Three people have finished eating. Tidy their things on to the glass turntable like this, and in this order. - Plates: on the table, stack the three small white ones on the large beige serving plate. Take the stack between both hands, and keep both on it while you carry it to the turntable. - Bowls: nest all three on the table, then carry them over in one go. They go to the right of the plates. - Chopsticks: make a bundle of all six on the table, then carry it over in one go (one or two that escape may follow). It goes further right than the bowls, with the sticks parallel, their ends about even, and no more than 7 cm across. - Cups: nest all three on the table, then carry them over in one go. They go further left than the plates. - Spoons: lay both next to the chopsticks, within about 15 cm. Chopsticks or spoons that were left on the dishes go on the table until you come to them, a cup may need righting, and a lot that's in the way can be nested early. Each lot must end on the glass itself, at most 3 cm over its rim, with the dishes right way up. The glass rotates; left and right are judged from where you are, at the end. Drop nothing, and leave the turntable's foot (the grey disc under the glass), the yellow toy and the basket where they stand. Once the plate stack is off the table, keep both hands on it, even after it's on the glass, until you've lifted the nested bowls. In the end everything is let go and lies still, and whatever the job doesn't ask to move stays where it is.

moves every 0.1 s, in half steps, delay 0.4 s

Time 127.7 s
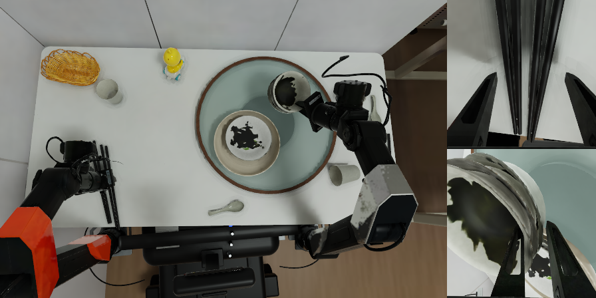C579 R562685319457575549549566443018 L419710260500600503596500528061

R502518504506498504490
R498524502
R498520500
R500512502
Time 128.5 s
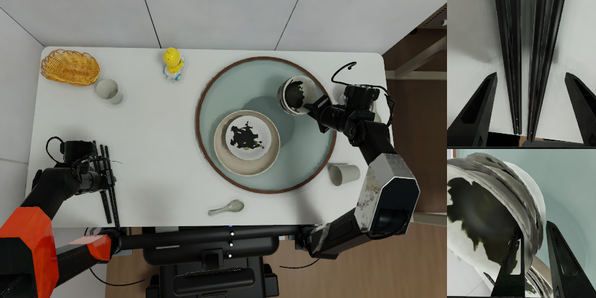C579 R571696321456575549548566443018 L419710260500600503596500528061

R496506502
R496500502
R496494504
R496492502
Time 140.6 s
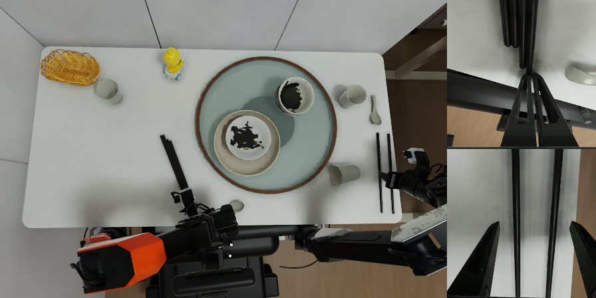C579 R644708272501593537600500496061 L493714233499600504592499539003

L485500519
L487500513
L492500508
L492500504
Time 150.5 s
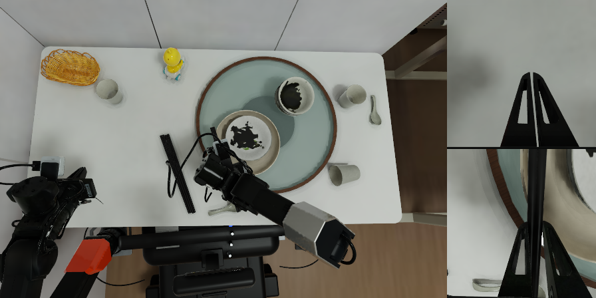C579 R510698272490593536595498532011 L418675268498572569600500502003

R444510499500496500490
R434510499502494504490
R448514498
R464512498
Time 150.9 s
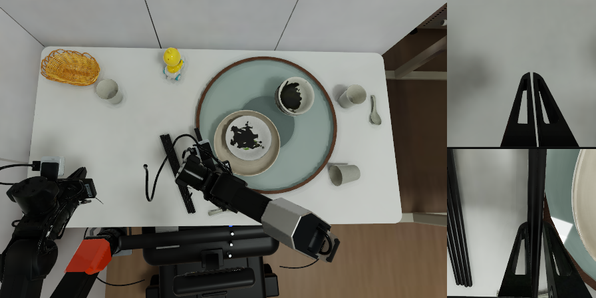C579 R498701272489593536594498535011 L418675268498572569600500502003

R474512501502498502490
R482512501
R484508499
R484506499502498502490
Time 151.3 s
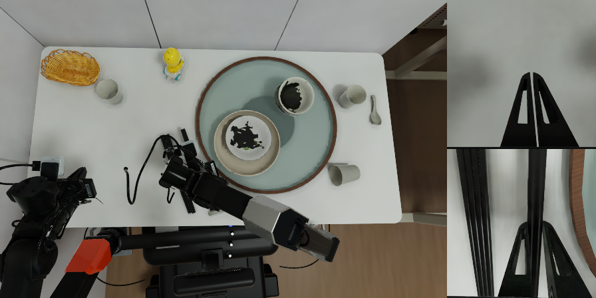C579 R488704272487593535593499537011 L418675268498572569600500502003

R484506499
R486504501
R486502501500498502490
R488500501
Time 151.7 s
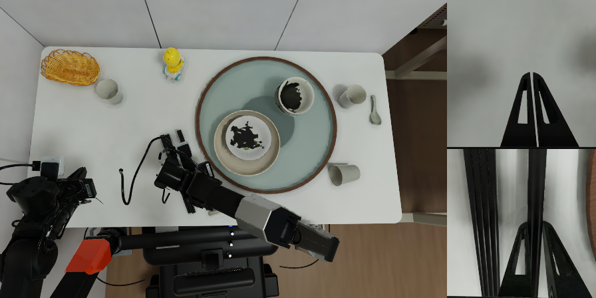C579 R485708272488593535592498538011 L418675268498572569600500502003

R492498500
R494494500
R496492498
R496492500
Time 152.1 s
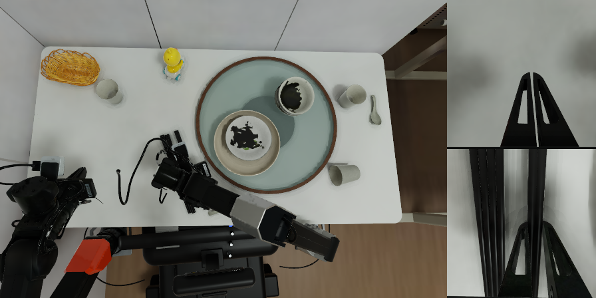C579 R483710272487593536592498538011 L418675268498572569600500502003

R498492500
R498492500
R498494500
R498496500
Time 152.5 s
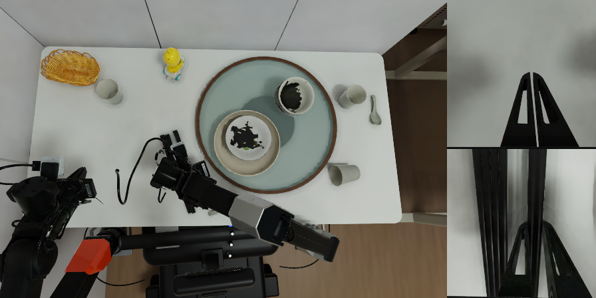C579 R482710272487593536592498539011 L418675268498572569600500502003

hold
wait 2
R498504498500500502490
R494510496500500504490
R496508496
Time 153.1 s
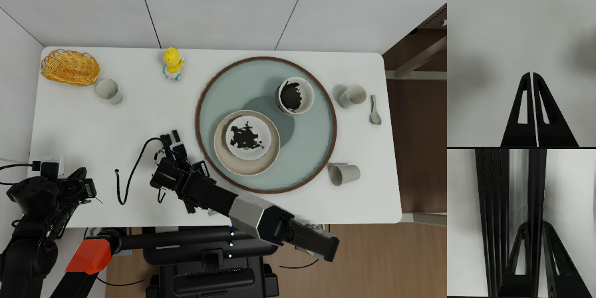C579 R482710272487592536592498539011 L418675268498572569600500502003

R498510496
R498512500
R500514500
R502508500
hold
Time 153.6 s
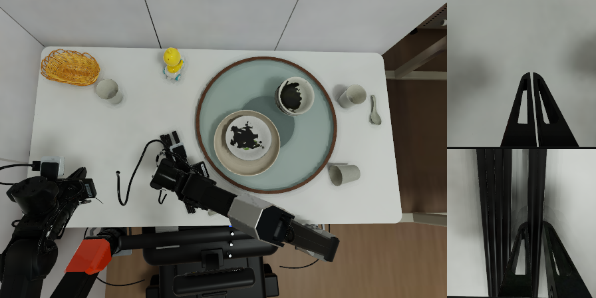C579 R481711272486592536592499539011 L418675268498572569600500502003

hold
hold
hold
R500500500500500502514
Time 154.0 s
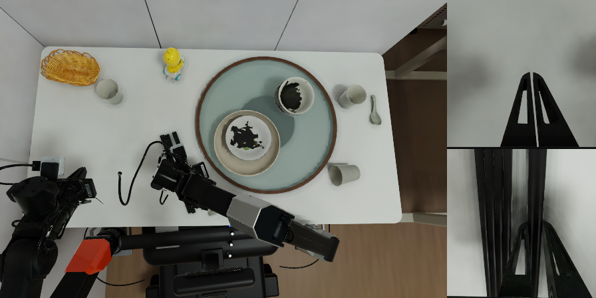C579 R482713272486592536592499539011 L418675268498572569600500502003

R500500500498500500507
hold
hold
hold
hold
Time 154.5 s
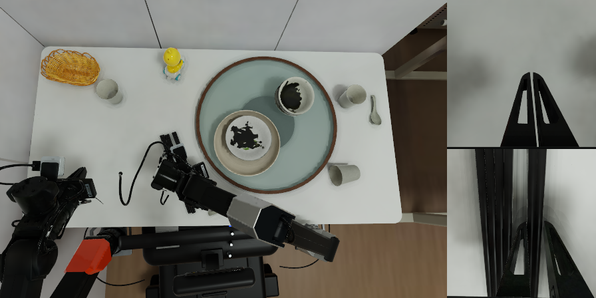C579 R481713271485592536592500539017 L418675268498572569600500502003

hold
R500486494500500500540 L501494528498500500540
R499472486500500500540 L501490558494500500540
R498474490502500502539 L502494554494500500540
R486486489502500502520 L503512556492500500540
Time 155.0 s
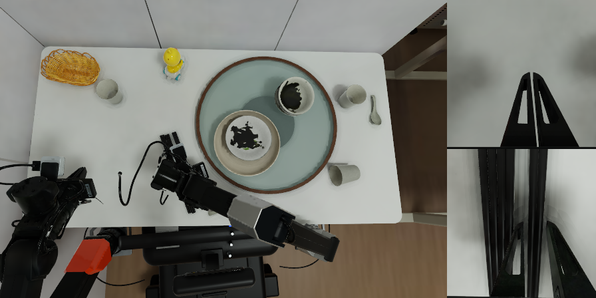C579 R481712271485592535592500539018 L418675268498572569600500502003

R479492487500500500508 L503520564492500500538
R471494485 L503524574492500500522
R480502491 L500524548492498500507
R490504498 L502524548494498500500
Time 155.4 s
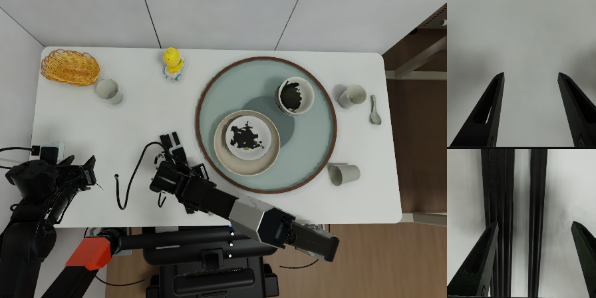C579 R481709270485592535592500539067 L418673276499573569600500502057

L501524560494500500500
L503526574492500500500
L502526550492500500500
L504526550494500500500
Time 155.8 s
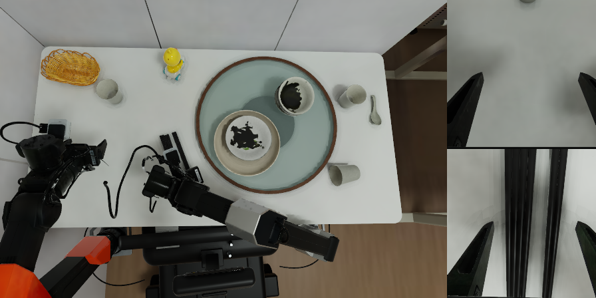C579 R477708267484592535592501540071 L418676287498575566600500502086

L503528558492500500500
L503528572494500500500
L502530548492500500500
L502530548492498500500
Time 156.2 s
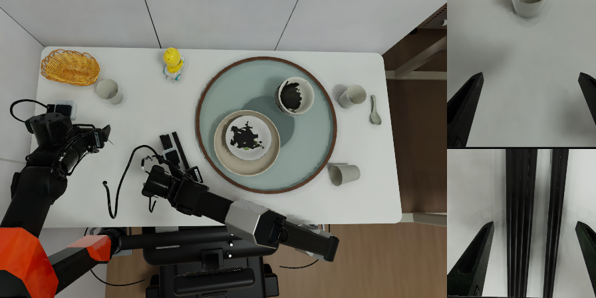C579 R477708267484592535592501539071 L418680298498577564600500502086

L503530556494498500500
L503528560494500500500
L502532548492500500500
L502528538
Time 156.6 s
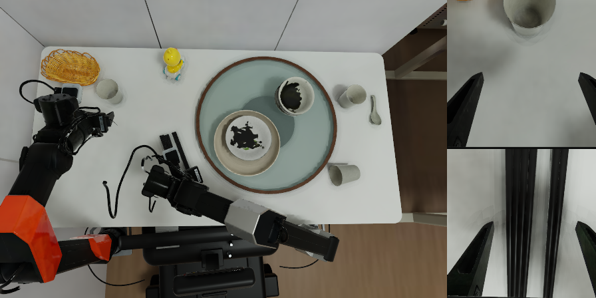C579 R477708268484592535592501539071 L419684309499579561600500502086

L503526528
L503524522496500500500
L503520518
L503516516
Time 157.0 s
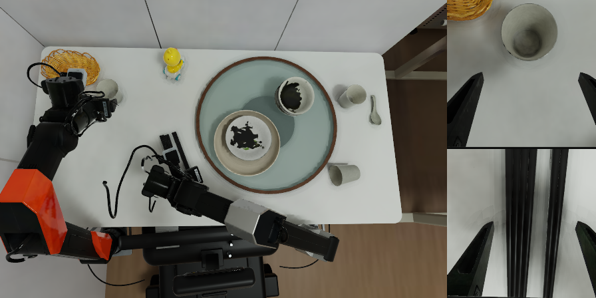C579 R477708268484592535592501539071 L419687319498580560600501502086

L501514514496500500500
L501512514
L501512514
L501516512
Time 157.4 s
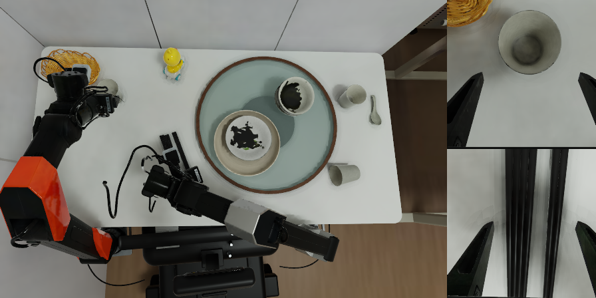C579 R477708268484592535592501539071 L419691323498581558600501502086

L502512506
L502508502
hold
hold
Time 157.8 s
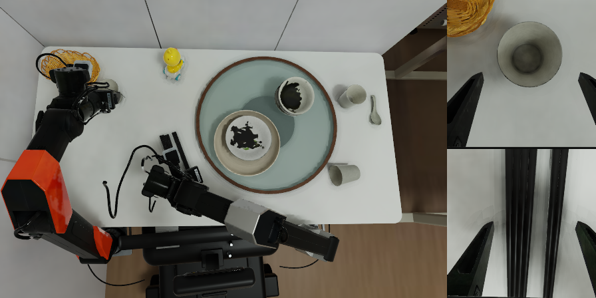C579 R477708268484592535592501539071 L419692326498581558600501502086

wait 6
R500504502
R498510504
R500510504
R500514504500502500500
R498516506
R498512504
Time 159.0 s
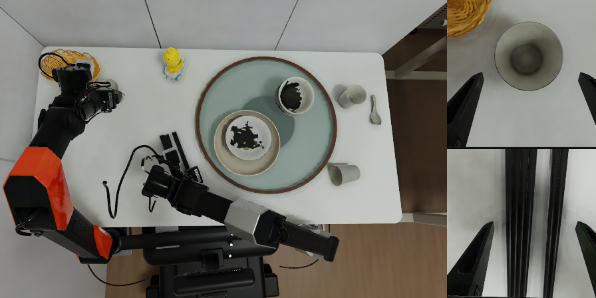C579 R477708268484592535592501539071 L419693326498582557600501502086

R500514504
R500514506
R500510506
R500510504
